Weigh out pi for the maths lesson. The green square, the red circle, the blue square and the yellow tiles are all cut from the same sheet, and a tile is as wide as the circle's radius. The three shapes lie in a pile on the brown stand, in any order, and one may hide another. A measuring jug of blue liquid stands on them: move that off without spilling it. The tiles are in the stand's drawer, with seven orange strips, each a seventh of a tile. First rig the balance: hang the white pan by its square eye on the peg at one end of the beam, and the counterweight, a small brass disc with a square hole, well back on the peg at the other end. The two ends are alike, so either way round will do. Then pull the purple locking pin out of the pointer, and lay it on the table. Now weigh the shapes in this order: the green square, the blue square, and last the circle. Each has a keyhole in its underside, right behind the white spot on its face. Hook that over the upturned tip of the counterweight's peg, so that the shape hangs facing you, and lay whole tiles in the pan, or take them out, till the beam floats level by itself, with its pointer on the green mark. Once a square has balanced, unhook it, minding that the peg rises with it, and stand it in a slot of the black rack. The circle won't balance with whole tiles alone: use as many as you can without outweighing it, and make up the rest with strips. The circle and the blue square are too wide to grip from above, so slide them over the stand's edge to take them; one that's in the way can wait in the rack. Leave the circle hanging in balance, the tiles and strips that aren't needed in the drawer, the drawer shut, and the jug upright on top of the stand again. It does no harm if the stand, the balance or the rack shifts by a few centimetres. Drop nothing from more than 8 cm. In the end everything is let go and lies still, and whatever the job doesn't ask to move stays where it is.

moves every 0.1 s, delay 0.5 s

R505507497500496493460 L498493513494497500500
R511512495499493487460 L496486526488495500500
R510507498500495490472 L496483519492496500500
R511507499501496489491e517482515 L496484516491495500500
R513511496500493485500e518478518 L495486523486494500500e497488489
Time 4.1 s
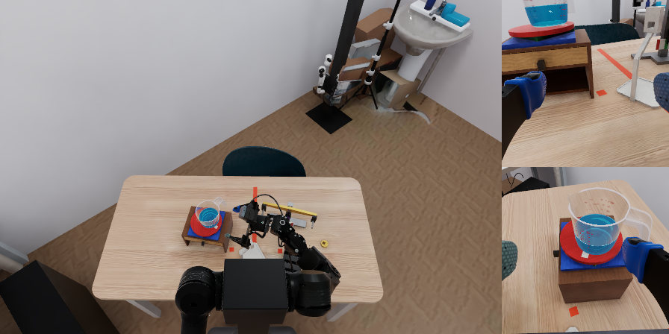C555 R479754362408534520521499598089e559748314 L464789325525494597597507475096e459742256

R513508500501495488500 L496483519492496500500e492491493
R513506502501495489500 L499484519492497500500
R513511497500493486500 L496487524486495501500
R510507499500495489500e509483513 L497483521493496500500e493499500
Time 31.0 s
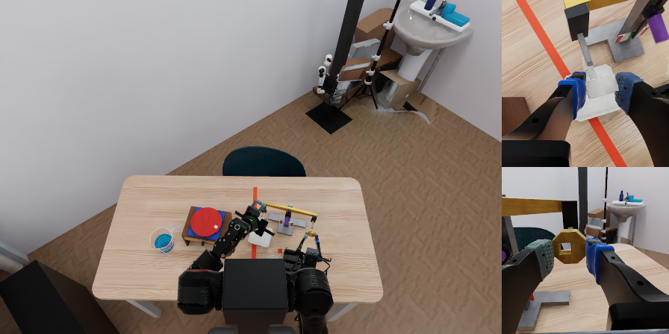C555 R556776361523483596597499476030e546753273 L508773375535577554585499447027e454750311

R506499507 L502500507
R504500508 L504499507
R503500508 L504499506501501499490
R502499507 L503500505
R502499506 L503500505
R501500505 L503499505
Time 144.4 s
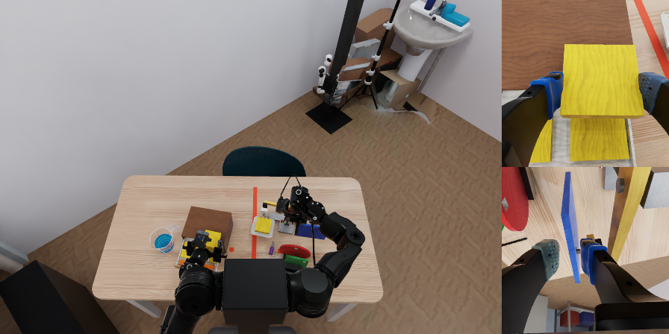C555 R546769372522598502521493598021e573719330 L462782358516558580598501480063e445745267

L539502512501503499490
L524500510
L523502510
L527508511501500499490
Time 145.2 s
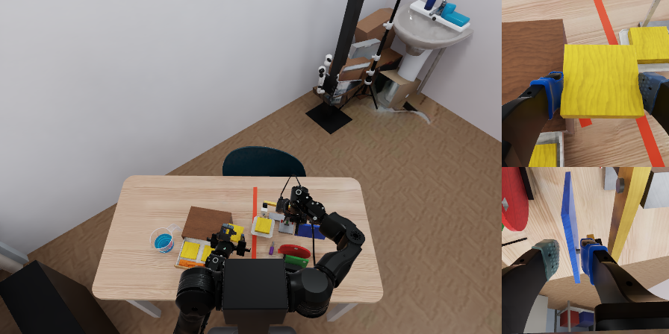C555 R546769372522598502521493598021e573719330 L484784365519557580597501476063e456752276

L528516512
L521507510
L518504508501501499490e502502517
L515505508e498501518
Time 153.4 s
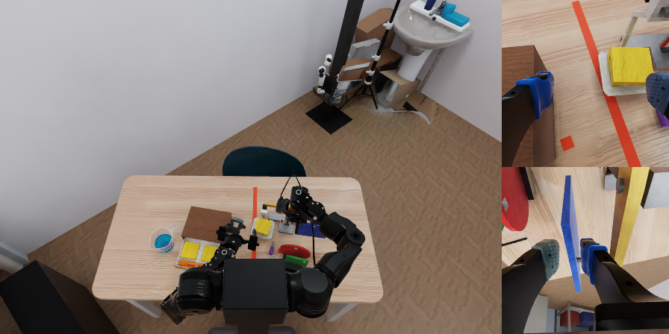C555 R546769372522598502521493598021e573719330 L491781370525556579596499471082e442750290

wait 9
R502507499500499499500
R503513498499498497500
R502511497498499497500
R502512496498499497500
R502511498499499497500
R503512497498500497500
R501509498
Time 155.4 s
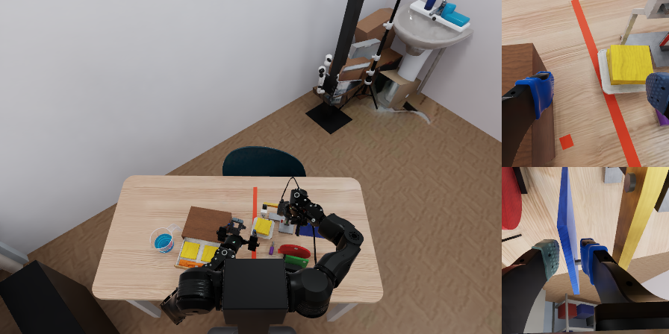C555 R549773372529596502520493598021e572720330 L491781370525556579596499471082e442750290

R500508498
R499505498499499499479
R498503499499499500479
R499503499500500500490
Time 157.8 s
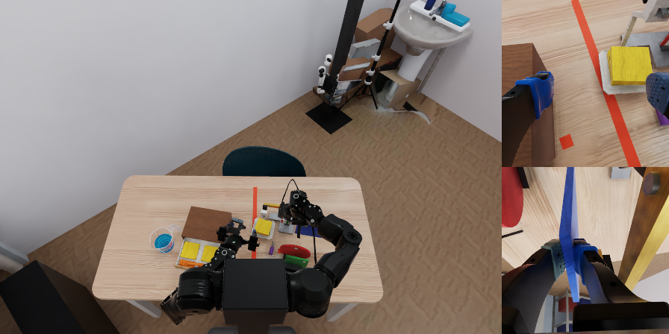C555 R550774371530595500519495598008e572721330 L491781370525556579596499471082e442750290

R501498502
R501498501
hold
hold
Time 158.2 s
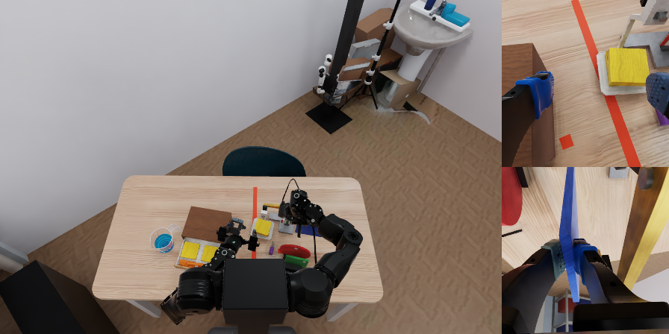C555 R550774371530595500519494598008e572720330 L491781370525556579596499471082e442750290

hold
hold
hold
hold
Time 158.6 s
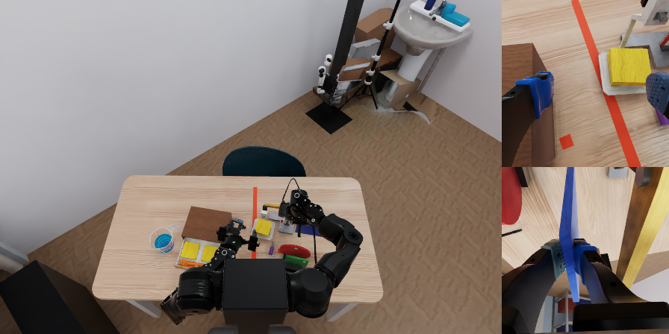C555 R551773371530595500519494598008e572720330 L491781370525556579596499471082e442750290

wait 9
R500499499
R500498499500502501493
R499499497
R499501495
R498502493
R498503492
R498504491
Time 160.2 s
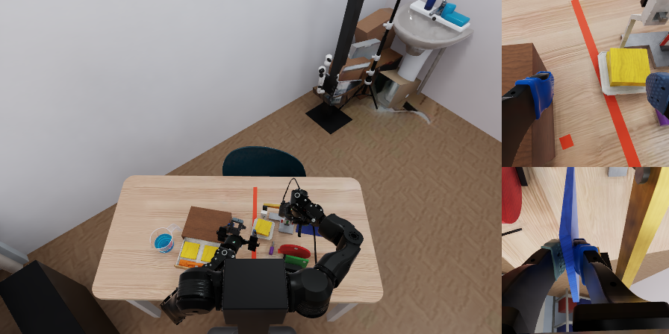C555 R551773371530595500520494598008e573720330 L491781370525556579596499471082e442750290

R498504491498499500493
R499504493
R500504495
R499504496
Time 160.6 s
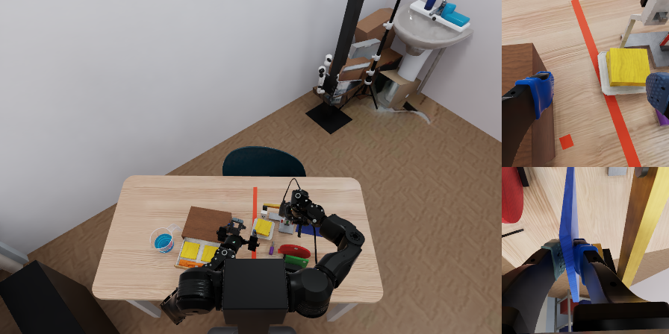C555 R550772370529596501520493598008e574720329 L491781370525556579596499471082e442750290

R499504496
R499504496
R499504496
R499502497
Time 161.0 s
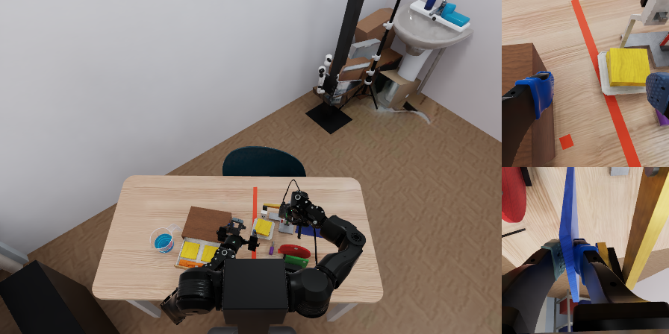C555 R550772369530596501520493598008e574720329 L491781370525556579596499471082e442750290

R499501499
hold
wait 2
R498500490
R496500480
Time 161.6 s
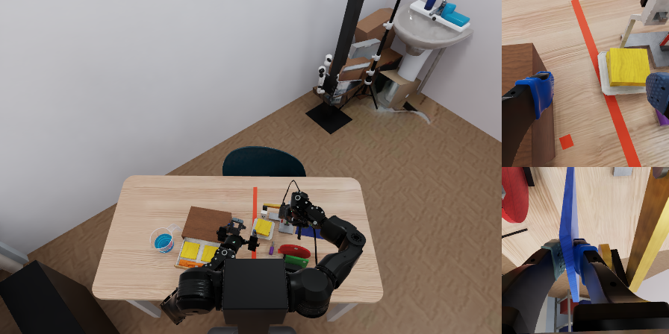C555 R550773369529596500520494598008e575720328 L491781370525556579596499471082e442750290

R500483480504501505493
R506466485508503511493
R510457489511506514492
R511455491512507514492
R508464484509504512493
R506473478506502510492
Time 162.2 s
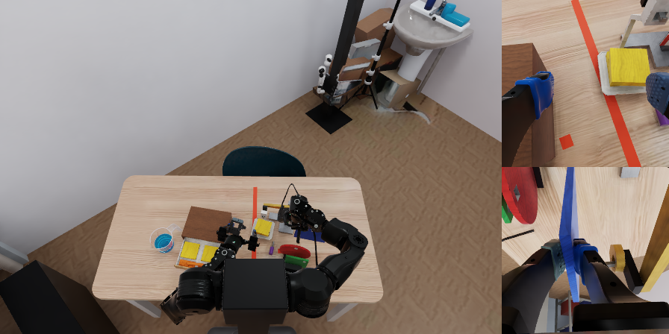C555 R548770361524597501520494598008e579718323 L491781370525556579596499471082e442750290

R501489470499497506493
R499500467495493502492
R496505469494492501492
R492512471493492501493
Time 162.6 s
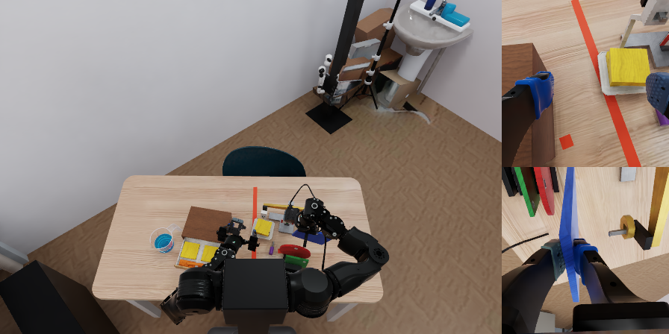C555 R550757356506599510527489596008e586713314 L491781370525556579596499471082e442750290

R488518472491492501493
R488519474492492501492
R484522485495498498493
R480526493497503494492
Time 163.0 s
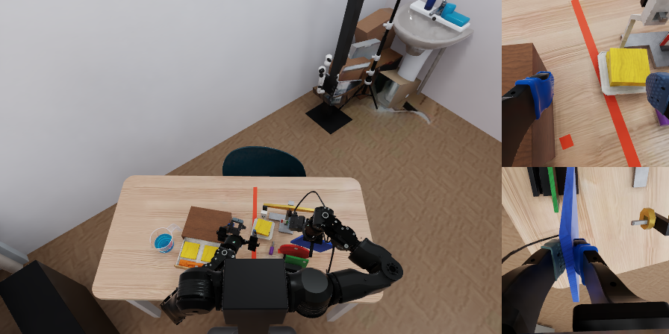C555 R549755344499600506519495598008e590710305 L491781370525556579596499471082e442750290

R476527496498503494492
R482517496498500497493e489523516
R486514499498500498492e489522512
R487514502499502498492
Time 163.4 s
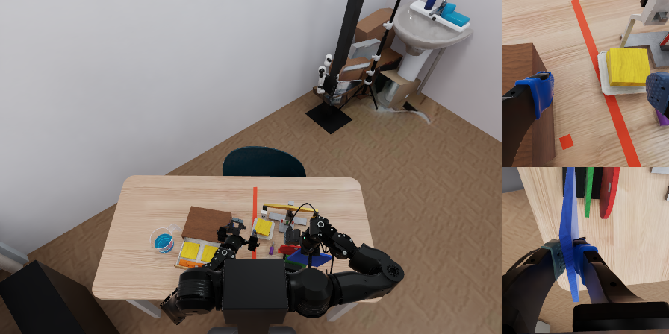C555 R545762337502600498516501599008e589713306 L491781370525556579596499471082e442750290

R486514501499501498493
R488511502500501498493
R491509501
R493507501499500498492
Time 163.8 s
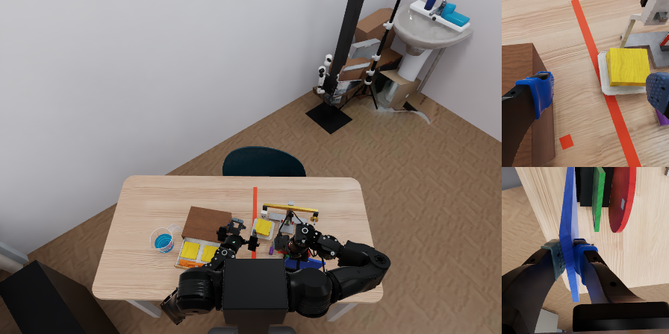C555 R540769336508600497518501598008e586718312 L491781370525556579596499471082e442750290

R494507501
R493507502500501499493
R494506501500501499492
R495505501500501499492
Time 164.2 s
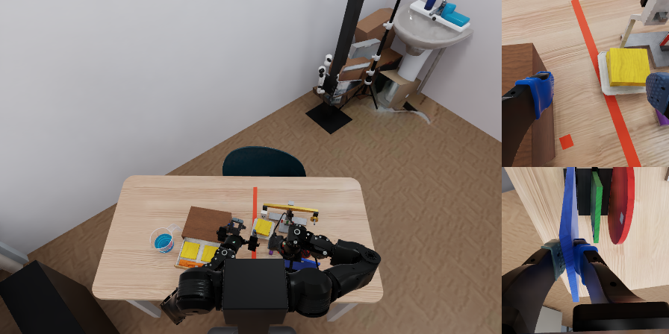C555 R535773337510599497521501598008e582723316 L491781370525556579596499471082e442750290

R497503501
R498502500e497506500
Re498505499
hold
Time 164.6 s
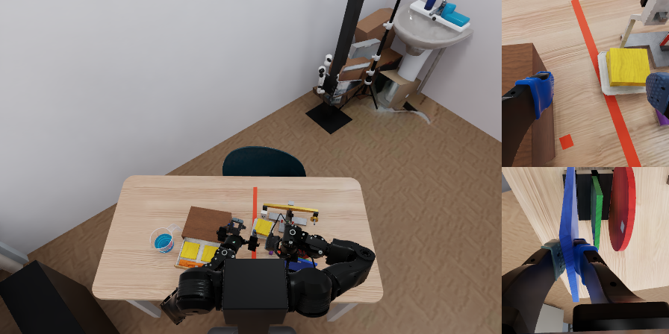C555 R533776337512599497522501598008e580725318 L491781370525556579596499471082e442750290

hold
hold
hold
hold
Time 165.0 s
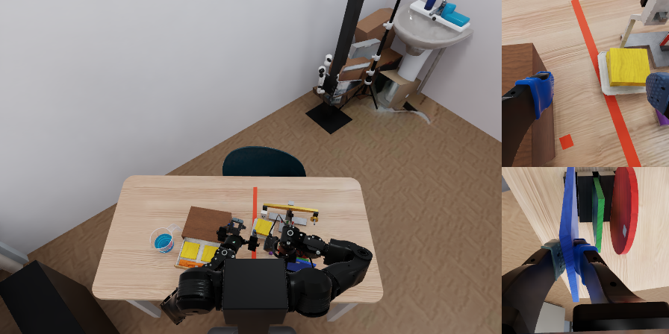C555 R533777337513599496523501597008e579727318 L491781370525556579596499471082e442750290

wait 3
R500504501
R501508502500499500492
R500513500499499499492
R498515499498499498492
R497510497
R497509498499500498492
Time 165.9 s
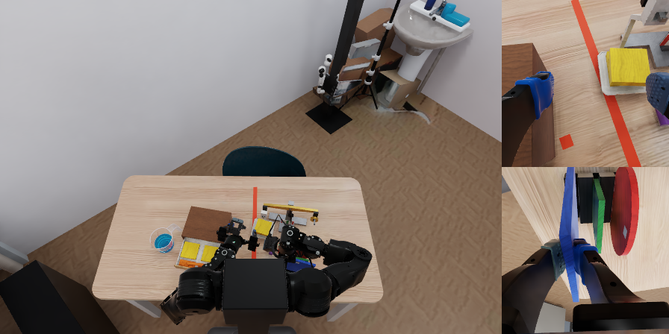C555 R533777338513599497523500597008e579728318 L491781370525556579596499471082e442750290

R497510498
R498512498499500498492e493511498
R501509498e495510496
R502509497498501497493
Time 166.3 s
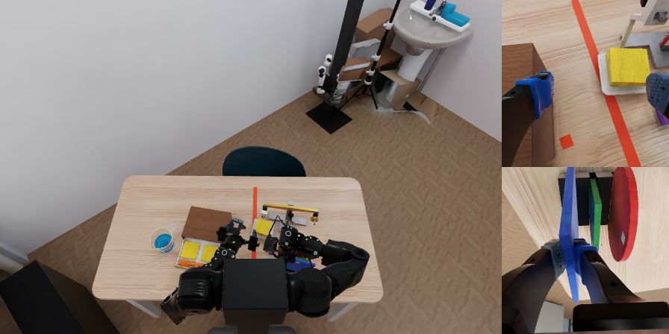C555 R533781338516599496522500598008e577729319 L491781370525556579596499471082e442750290

R502510496498501497493
R502512496497500497492
R503515496497501496492
R504514495498501497492
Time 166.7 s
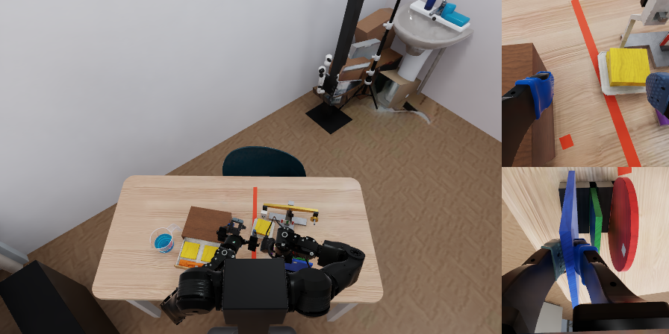C555 R531783339516599497521499598008e575732319 L491781370525556579596499471082e442750290

R500500500500500500493
R500500500
R500497499
R501497499
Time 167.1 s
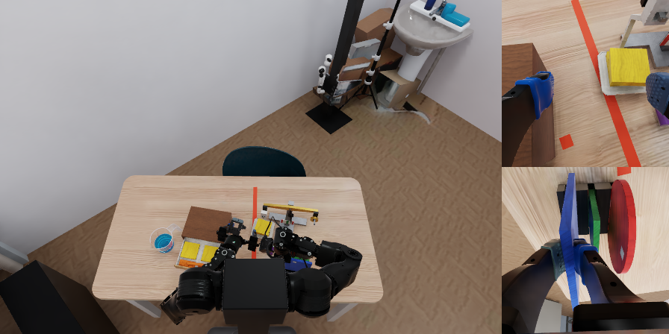C555 R531783339518598497521499598008e574733319 L491781370525556579596499471082e442750290

R501498499
hold
hold
R501499499
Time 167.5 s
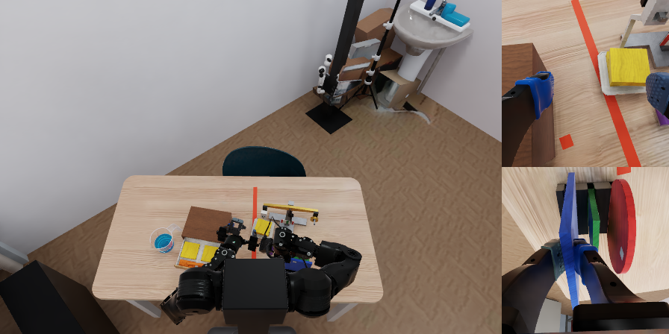C555 R530783339518598497520499598008e574733319 L491781370525556579596499471082e442750290

R502498498499499500493
R502498496
R501499496
R501499498
hold
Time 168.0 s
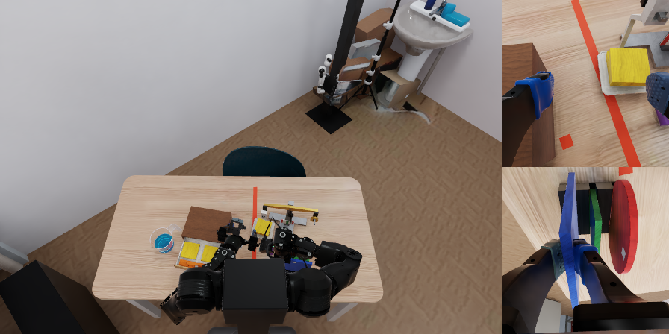C555 R531783338518598496520500598008e574733319 L491781370525556579596499471082e442750290

hold
hold
hold
R500502500
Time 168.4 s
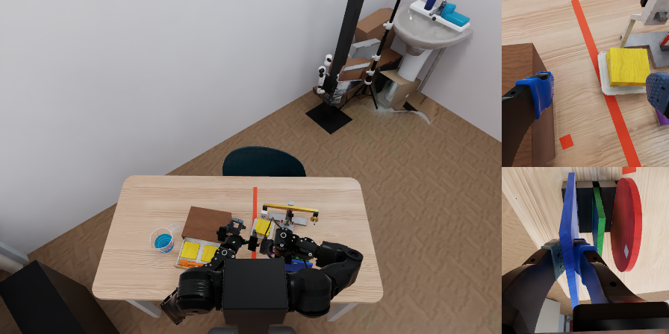C555 R531783337518598496519501598008e574733319 L491781370525556579596499471082e442750290

R500505500
R500506500
R500506500
R499507499
R499508499
R499511499
R500500500
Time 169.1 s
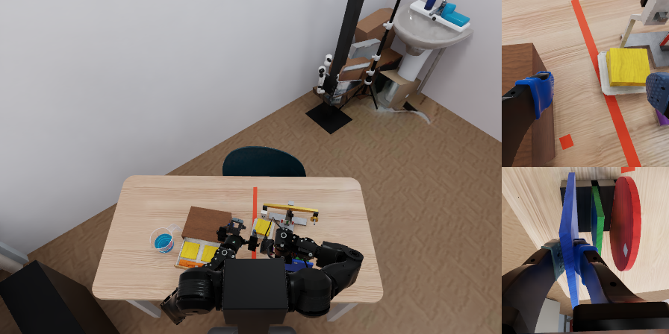C555 R531783338518598497520500598008e575733319 L491781370525556579596499471082e442750290

hold
hold
hold
R499501499
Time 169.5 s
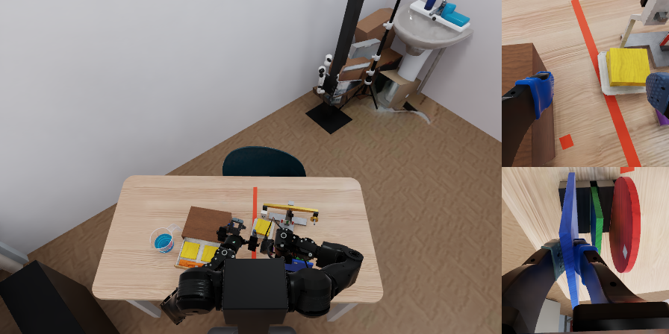C555 R531784338518598497519500598008e575733319 L491781370525556579596499471082e442750290

R499501498500499501493
R500501497
R500501496
R499502496
R499504497
R498505497
R497506496
R498509497
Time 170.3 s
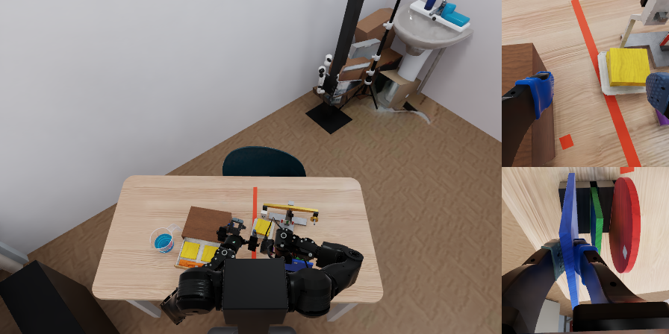C555 R531784338518598497519499598008e575733318 L491781370525556579596499471082e442750290

R500500500500500500493
hold
hold
hold
R500500499
R500499498
R500498497499500501493
R500497496
R501498498
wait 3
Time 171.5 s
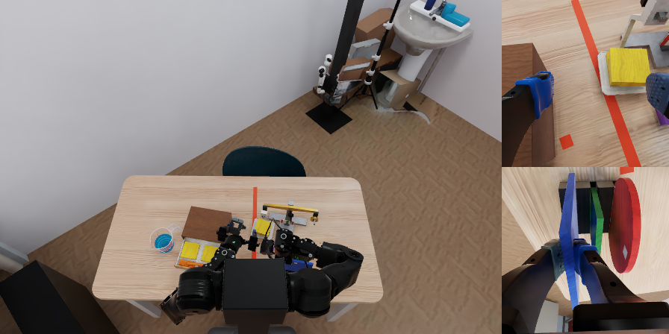C555 R531783337517598497519500598008e575733318 L491781370525556579596499471082e442750290

hold
hold
hold
R500501499
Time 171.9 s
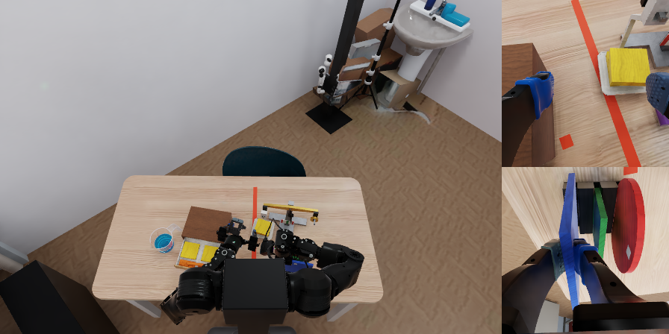C555 R531783337517598497519500598008e575733318 L491781370525556579596499471082e442750290

R500503498
R500504498
R500504499
R500505500
R500505499
R500507499
R500508499
R500509499
R499509499
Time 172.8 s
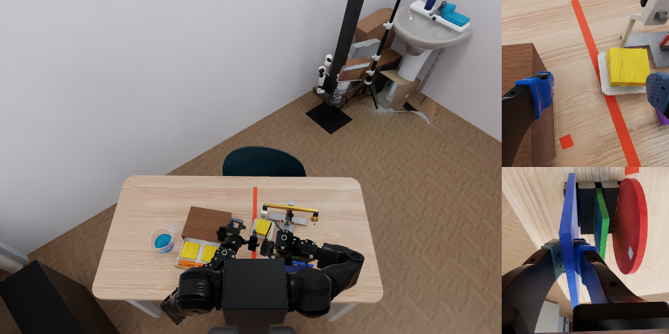C555 R531784337517598497519500598008e575733318 L491781370525556579596499471082e442750290

R498506499
R498506499
R499507500e497507495
R499505499e497507495
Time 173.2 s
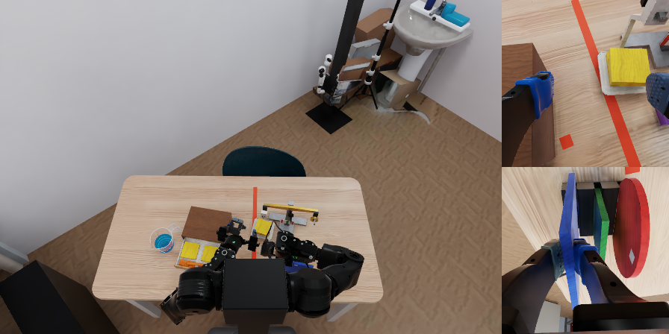C555 R532787337518598497520500598008e575733317 L491781370525556579596499471082e442750290

R498503498
R499501499
hold
R499501499
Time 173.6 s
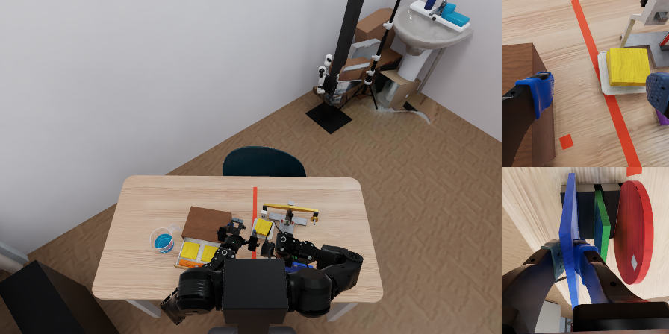C555 R532789337518598497519500598008e575734317 L491781370525556579596499471082e442750290

hold
hold
hold
R499501499499500500517
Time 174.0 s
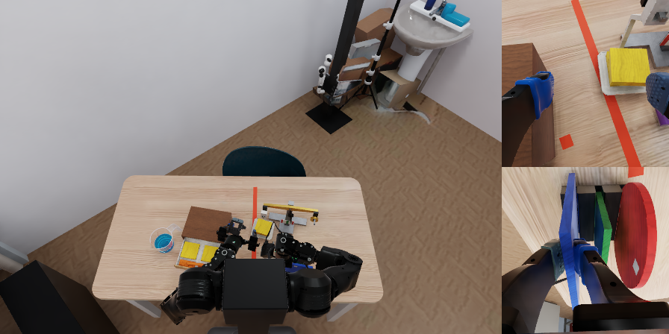C555 R532790337518598497519500598008e574735316 L491781370525556579596499471082e442750290

R499500499499500500517
R500500500500500500513
hold
hold
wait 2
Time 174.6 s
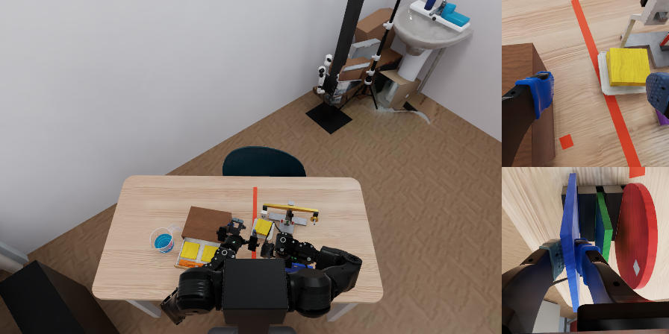C555 R531790336517598496519501598022e574736316 L491781370525556579596499471082e442750290

R499493501
R498485502
R496481503
R496480506
R496480505503500501500
R496480505503500501500
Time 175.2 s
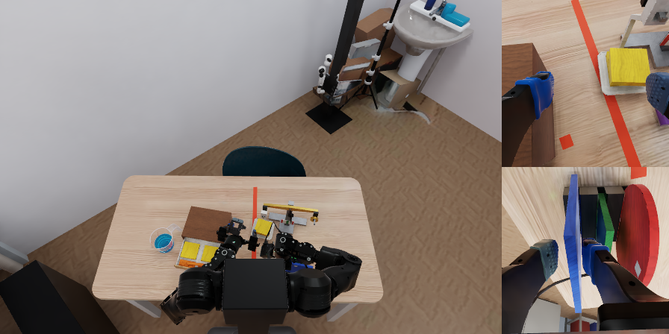C555 R531789335518598495519502598023e574735316 L491781370525556579596499471082e442750290

R503489515504500503500
R511498527507501504500
R512502520505502502500
R508503518502501499500
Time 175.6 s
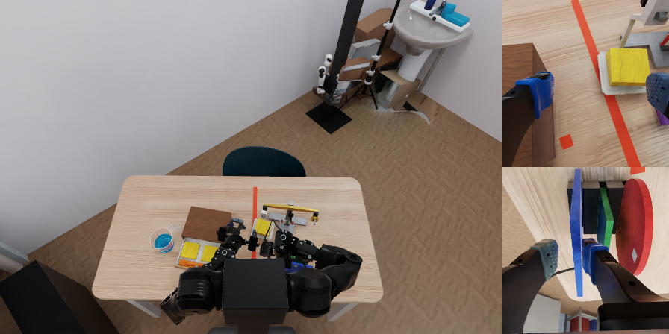C555 R529782336516599495519502598023e575733318 L491781370525556579596499471082e442750290

R504504519501500498500
R502504521
R499502513
R499501511500500499500
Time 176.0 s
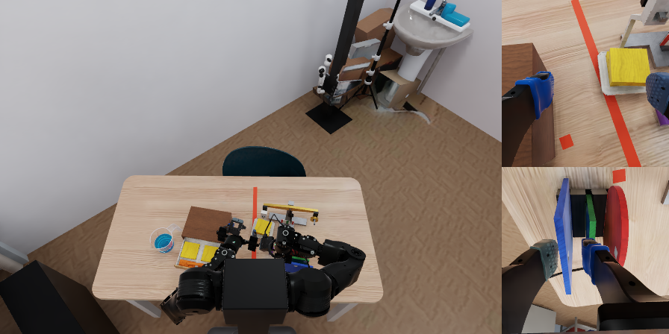C555 R532781342513599500518498598023e575731320 L491781370525556579596499471082e442750290

R499501511499499498500
R499501512
R499501510499500499500
R499501509499500499500
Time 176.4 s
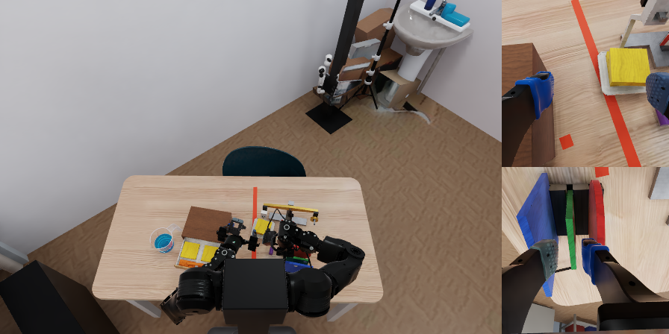C555 R533783347515599500519497598023e575730321 L491781370525556579596499471082e442750290

R499500510499499498500
R499500509499499499500
R499500507
R499499504
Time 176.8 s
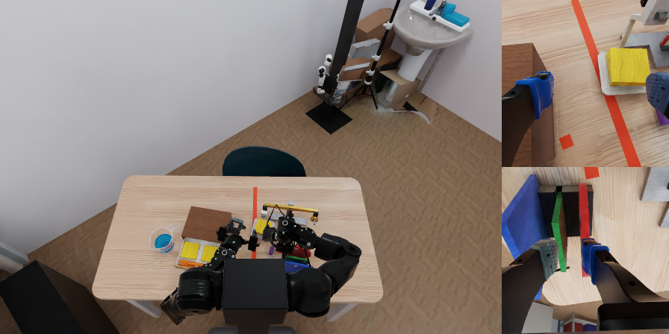C555 R533784351517599499518498598023e572731323 L491781370525556579596499471082e442750290

R499499502
hold
hold
hold
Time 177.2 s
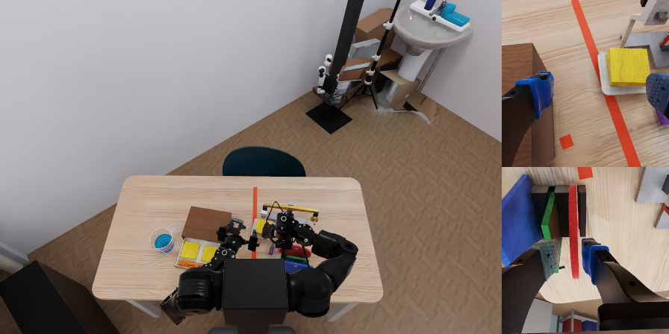C555 R533784354519598497517499599023e571731325 L491781370525556579596499471082e442750290

R501503500
R503507500
R504509499
R505510498
R503513496
R503513497
